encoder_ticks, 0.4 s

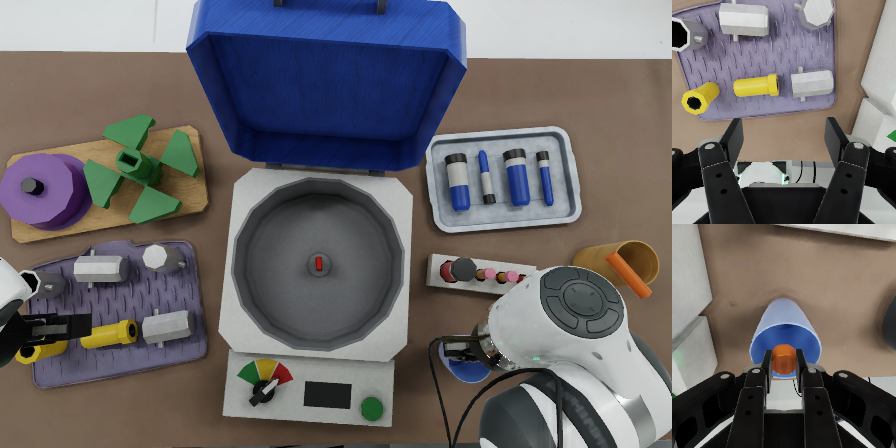R joints 48 -16 -24 -136 -1 107 28, 344 -229 135, -26 -3 -96, -1 -100 3, 24. L joints 9 -30 -16 -130 -8 101 -4, 400 358 272, 0 0 -100, 7 -100 0, 68. Camera 444 9 851, 16 -2 -99, 0 -100 2
2596,1867,1780,495,2035,3268,2369,24,2151,1703,1869,574,1954,3195,2007,68

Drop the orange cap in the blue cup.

2592,1837,1777,459,2035,3297,2366,0,2151,1703,1869,574,1954,3195,2007,68
